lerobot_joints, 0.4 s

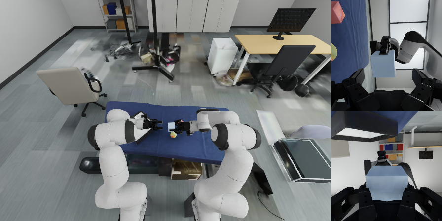R joints -20 27 20 -126 81 100 -13, 504 -8 208, -2 100 -8, -100 -2 4, 43. L joints 5 27 4 -123 -81 86 18, 512 68 219, -2 -100 -4, -3 -4 100, 85. Camera -94 12 1149, 64 2 -77, 3 -100 -1
{"right_j1.pos": -19.8, "right_j2.pos": 27.2, "right_j3.pos": 20.1, "right_j4.pos": -125.9, "right_j5.pos": 80.7, "right_j6.pos": 100.2, "right_j7.pos": -13.3, "right_grip.pos": 51, "left_j1.pos": 4.9, "left_j2.pos": 27.0, "left_j3.pos": 3.7, "left_j4.pos": -123.1, "left_j5.pos": -81.4, "left_j6.pos": 85.8, "left_j7.pos": 17.5, "left_grip.pos": 100}

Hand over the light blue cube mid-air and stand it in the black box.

{"right_j1.pos": -20.6, "right_j2.pos": 28.9, "right_j3.pos": 21.2, "right_j4.pos": -125.0, "right_j5.pos": 83.5, "right_j6.pos": 97.9, "right_j7.pos": -16.6, "right_grip.pos": 4, "left_j1.pos": 5.5, "left_j2.pos": 27.7, "left_j3.pos": 3.1, "left_j4.pos": -123.9, "left_j5.pos": -83.3, "left_j6.pos": 84.8, "left_j7.pos": 17.0, "left_grip.pos": 100}
